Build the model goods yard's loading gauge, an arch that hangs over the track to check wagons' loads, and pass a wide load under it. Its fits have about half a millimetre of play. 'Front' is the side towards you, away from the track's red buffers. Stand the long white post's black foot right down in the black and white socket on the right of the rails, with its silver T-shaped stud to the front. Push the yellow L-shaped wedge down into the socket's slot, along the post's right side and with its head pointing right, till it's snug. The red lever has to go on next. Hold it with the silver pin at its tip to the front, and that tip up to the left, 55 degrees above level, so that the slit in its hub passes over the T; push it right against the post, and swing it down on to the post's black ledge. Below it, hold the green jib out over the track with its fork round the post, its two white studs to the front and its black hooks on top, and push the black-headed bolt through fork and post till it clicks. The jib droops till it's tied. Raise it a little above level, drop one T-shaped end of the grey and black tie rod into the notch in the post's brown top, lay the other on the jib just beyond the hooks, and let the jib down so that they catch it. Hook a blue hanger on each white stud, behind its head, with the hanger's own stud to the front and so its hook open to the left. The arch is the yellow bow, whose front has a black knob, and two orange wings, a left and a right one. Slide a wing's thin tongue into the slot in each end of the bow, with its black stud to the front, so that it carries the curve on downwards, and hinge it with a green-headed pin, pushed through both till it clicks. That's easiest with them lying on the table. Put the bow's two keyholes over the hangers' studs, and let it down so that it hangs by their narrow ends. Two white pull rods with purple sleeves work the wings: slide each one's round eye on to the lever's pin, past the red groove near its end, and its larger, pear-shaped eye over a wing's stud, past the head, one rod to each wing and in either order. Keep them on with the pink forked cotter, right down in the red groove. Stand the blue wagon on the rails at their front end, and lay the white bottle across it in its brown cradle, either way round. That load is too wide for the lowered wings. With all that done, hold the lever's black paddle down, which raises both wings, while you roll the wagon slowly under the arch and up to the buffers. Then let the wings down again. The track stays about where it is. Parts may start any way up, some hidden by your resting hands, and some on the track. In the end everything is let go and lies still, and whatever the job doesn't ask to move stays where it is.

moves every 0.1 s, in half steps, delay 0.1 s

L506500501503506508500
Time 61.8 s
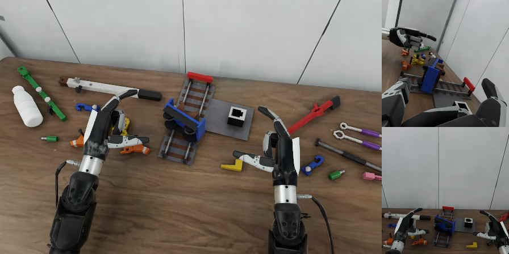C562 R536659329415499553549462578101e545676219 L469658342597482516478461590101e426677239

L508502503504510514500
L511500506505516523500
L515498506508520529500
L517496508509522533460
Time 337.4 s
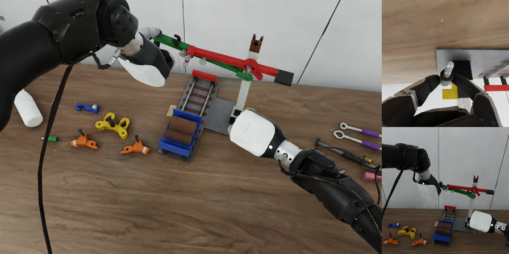C562 R536674340521569569405498531014e591633249 L483627374523512597483598492012e439567293

R480518420496532503491
R477520410496534503491
R473518409497534505491
R477516437497520507491e476570449
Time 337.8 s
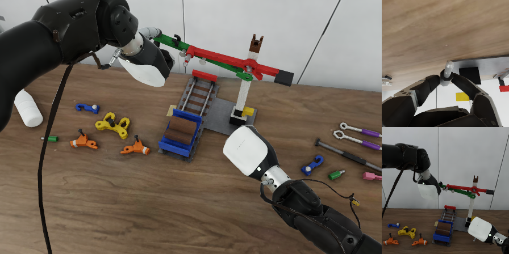C562 R536676326539569561416499555014e592641240 L483627374523512597483598492012e439567293

R476514443497518507491e466578444
R492512445499528504491
R488514447497524507491
R484520456497516507491
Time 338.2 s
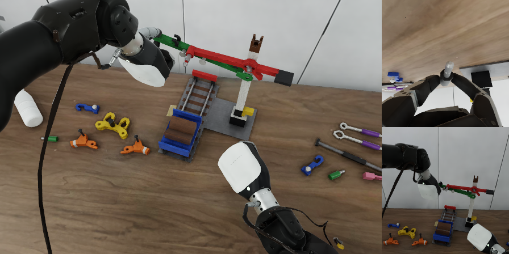C562 R533677317546570555425498566014e587652232 L483627374523512597483598492012e439567293

R487520467499512504491e459556455
R488522473496510503491e455558452
R492524473494510503491
R495518482496506503491
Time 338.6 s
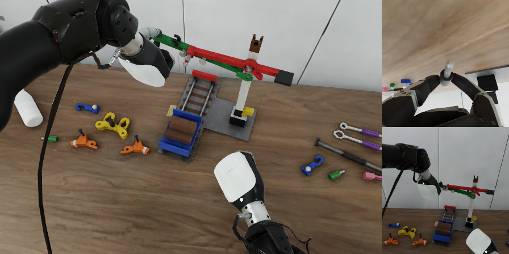C562 R532679313549570552430497571014e581659227 L483627374523512597483598492012e439567293

R497514490
R499516494e476524473
R499518494500502500491e471528470
R497524492
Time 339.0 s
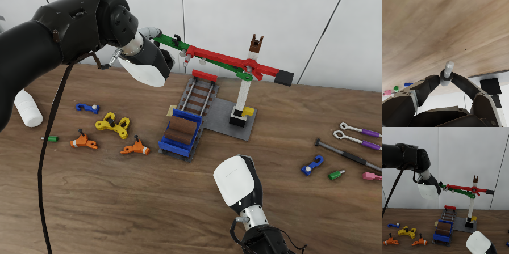C562 R532681312550570551431497572014e578663223 L483627374523512597483598492012e439567293

R497518494
R497510496
Re491508491
Re491508491
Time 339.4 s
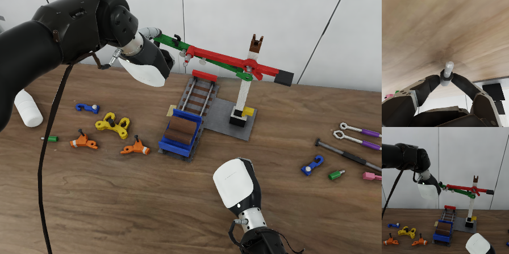C562 R532683311550571549432497573014e576665221 L483627374523512597483598492012e439567293

hold
hold
hold
hold
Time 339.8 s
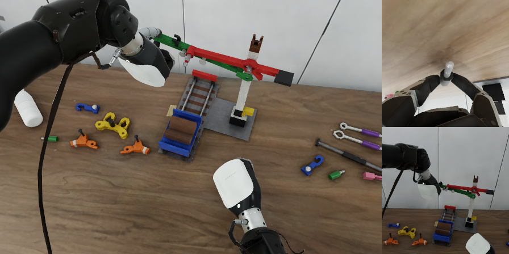C562 R532684311550571550432497573014e575665220 L483627374523512597483598492012e439567293

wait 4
R500506500
R500510500500502500491
R500510500
R500512498
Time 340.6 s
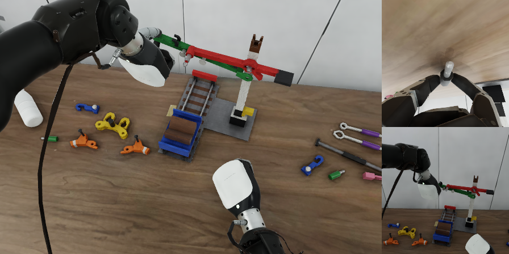C562 R532685311551571549432497573014e574666219 L483627374523512597483598492012e439567293

R500514498e486512484
R500510498e484512484
R500512498
R500512498
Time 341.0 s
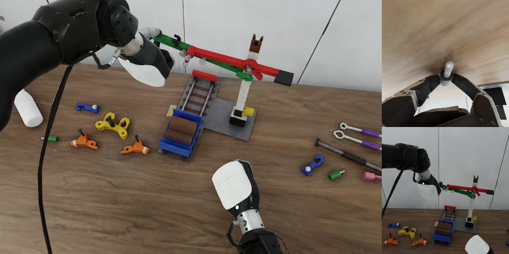C562 R532686311550571550432497573014e573668218 L483627374523512597483598492012e439567293

R500510498
R501510496
R501508496
R502508498
R504508497
R502508498
R500500500500500500491
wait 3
R500500500500500500526
R500498498500500500526
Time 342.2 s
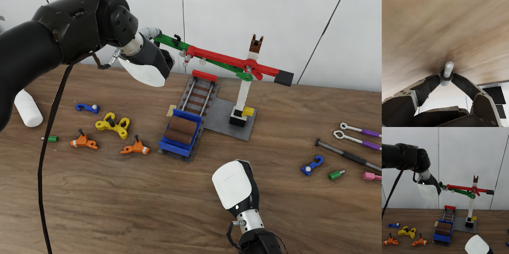C562 R532686311550570550432496574016e572668217 L483627374523512597483598492012e439567293

R498498498500500500517
R498498498500500500506
R493492495
R489486492
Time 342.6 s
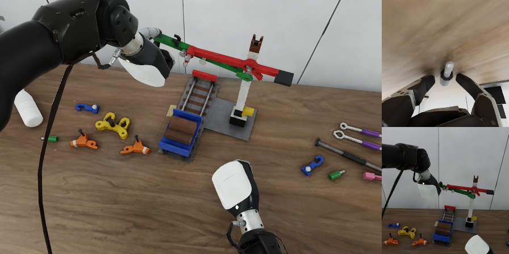C562 R532686311551570550433496574031e572668217 L483627374523512597483598492012e439567293

R482476484500498502500
R475466479
R475460479
R475460481
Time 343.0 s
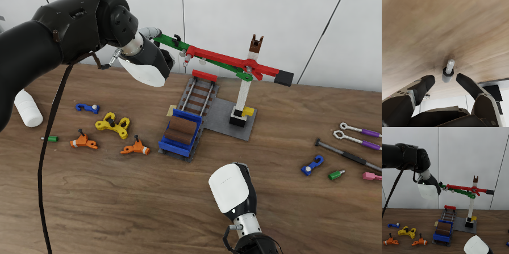C562 R528682307550571549432497574031e571668217 L483627374523512597483598492012e439567293

R482472490
R492484497
R498490502
R500492502
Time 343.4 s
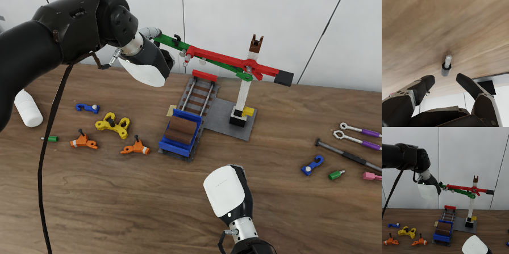C562 R526680306549571550432496573031e570669217 L483627374523512597483598492012e439567293

R500494502
R500494502
R500494502
R500494502
hold
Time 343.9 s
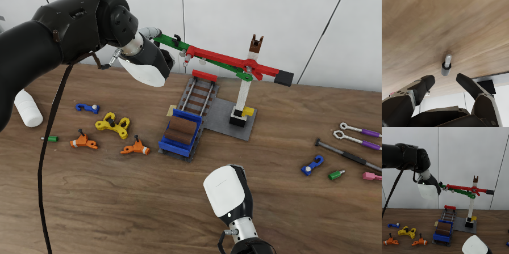C562 R526679306549571550432496573031e570669217 L483627374523512597483598492012e439567293

hold
hold
R500498502493500507500
R502498502488500516500
R509488509485502522500
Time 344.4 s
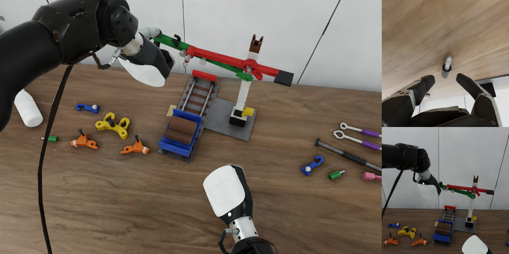C562 R525680305546575547432496573031e570669218 L483627374523512597483598492012e439567293

R514486510481504525500
R518482514481504525500
R516480516482502527500
R518480516480502527500
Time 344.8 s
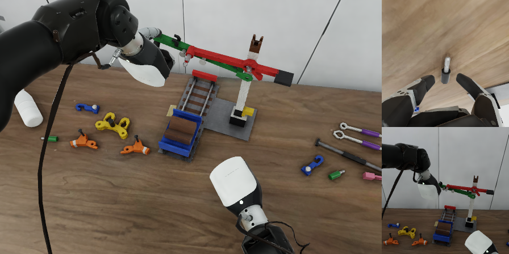C562 R526679306527591533433493574031e574666222 L483627374523512597483598492012e439567293

R523482517479504525500
R525484519479506525500
R523486519480506527500
R523486519479504525500
